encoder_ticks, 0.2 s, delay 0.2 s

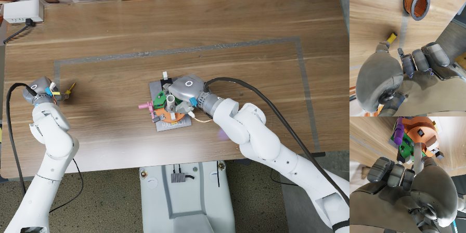R joints -30 -42 -44 -122 -33 -25 41, 513 25 164, -3 27 -96, -98 -20 -2, 24, tips -54 -144 235, -53 -176 234, -27 -142 136, -6 -143 132, 16 -145 128. L joints 32 49 36 -92 44 54 -34, 618 441 61, 3 3 -100, 62 79 4, 29, tips -49 150 226, -47 187 227, -21 153 128, -1 156 123, 20 157 118. Camera 347 29 888, 16 -2 -99, -11 -99 0
1712,1570,1548,664,1671,1769,2512,24,-54,-144,235,-53,-176,234,-27,-142,136,-6,-143,132,16,-145,128,2415,2606,2462,997,2549,2667,1658,29,-49,150,226,-47,187,227,-21,153,128,-1,156,123,20,157,118

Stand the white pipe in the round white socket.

1707,1571,1542,675,1669,1776,2500,10,-54,-144,235,-53,-176,234,-27,-142,136,-6,-143,132,16,-145,128,2415,2606,2462,997,2549,2667,1658,31,-49,150,226,-47,186,227,-21,153,128,-1,156,123,20,157,118
